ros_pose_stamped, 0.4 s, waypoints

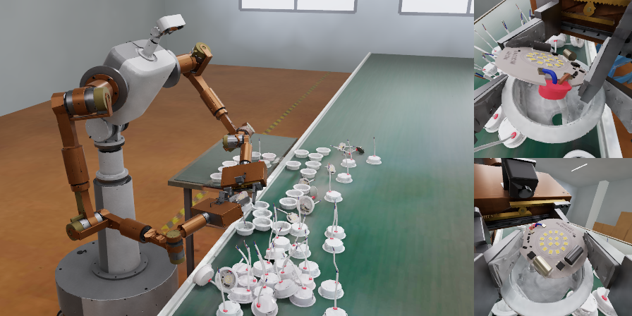R 474 -241 175, 43 90 12, 88 -44 18, 48. L 475 -226 155, 24 -84 -48, -96 -12 -26, 71. Camera 991 -1671 874, -33 88 -34, 94 35 0
right_pose: {position: {x: 0.4737, y: -0.2407, z: 0.1750}, orientation: {x: -0.525, y: -0.404, z: -0.667, w: 0.339}}
right_gripper: {position: 0.0477}
left_pose: {position: {x: 0.4751, y: -0.2264, z: 0.1554}, orientation: {x: 0.602, y: -0.616, z: 0.445, w: 0.244}}
left_gripper: {position: 0.0710}

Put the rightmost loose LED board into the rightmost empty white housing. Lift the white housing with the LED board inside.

right_pose: {position: {x: 0.4743, y: -0.2406, z: 0.1739}, orientation: {x: -0.523, y: -0.400, z: -0.670, w: 0.343}}
right_gripper: {position: 0.0627}
left_pose: {position: {x: 0.4794, y: -0.2227, z: 0.1531}, orientation: {x: 0.603, y: -0.615, z: 0.446, w: 0.244}}
left_gripper: {position: 0.0690}
